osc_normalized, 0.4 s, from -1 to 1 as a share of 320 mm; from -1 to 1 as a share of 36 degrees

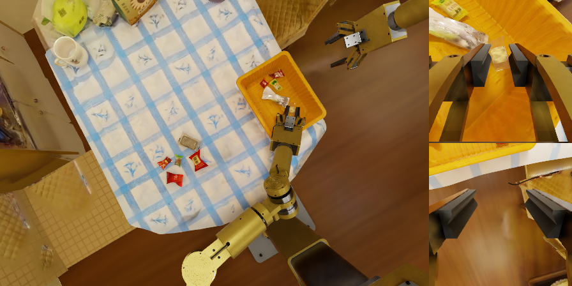R 560 -361 171, 15 7 -99, 96 -23 13, 59. L 470 -212 38, 37 -61 -71, -66 -70 26, 22. Camera 475 109 908, 4 -2 -100, -51 -86 0

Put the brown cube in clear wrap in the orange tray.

[0.000, 0.000, 0.000, 0.000, 0.000, 0.000, -0.32, 0.005, 0.005, -0.005, 0.000, 0.003, 0.003, 0.24]
